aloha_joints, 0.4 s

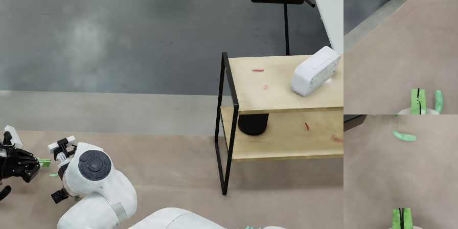R joints 75 50 -27 -75 21 151 6, 507 300 53, 39 36 -85, 68 -73 0, 4. L joints -9 17 26 -127 -90 119 140, 611 398 39, 50 -70 -51, -82 -58 0, 0. Camera -196 -6 1075, 70 3 -71, 4 -100 0
[-0.161, 0.290, 0.446, -2.220, -1.572, 2.074, 2.435, 0.00, 1.306, 0.868, -0.464, -1.302, 0.362, 2.641, 0.108, 0.05]

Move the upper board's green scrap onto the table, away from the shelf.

[-0.156, 0.295, 0.446, -2.222, -1.572, 2.072, 2.440, 0.00, 1.298, 0.894, -0.459, -1.271, 0.367, 2.637, 0.111, 0.01]
